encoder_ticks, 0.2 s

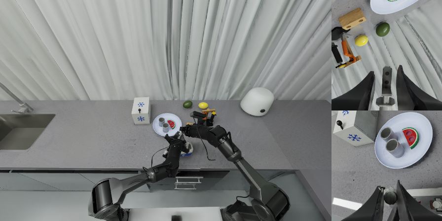R joints 31 81 -88 6 52 34, 336 -64 242, 58 45 -68, 11 -87 -48, 13. L joints -64 93 -74 77 49 115, 332 -36 198, 91 -25 -33, 39 80 46, 24. Camera -64 31 822, 69 0 -73, -2 -100 -2
2401,2973,1048,2112,2637,2437,13,1317,3103,1210,2920,2604,3358,24

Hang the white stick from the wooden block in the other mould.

2400,2973,1048,2112,2637,2437,0,1317,3103,1210,2920,2604,3359,26
